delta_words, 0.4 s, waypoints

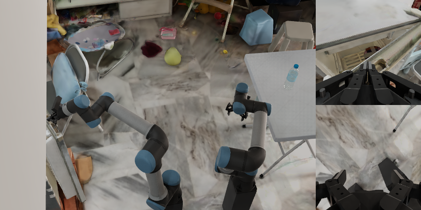R 514 2038 1617, 0 100 0, 85 0 -52, 85. L -617 1765 1388, -77 64 9, 11 0 99, 1. Camera 2800, 0 76 65, 100 0 0

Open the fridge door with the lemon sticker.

R right 0 L right 29 down 5 away 22 tipnear 1 cw 3 tipright 1 close 1
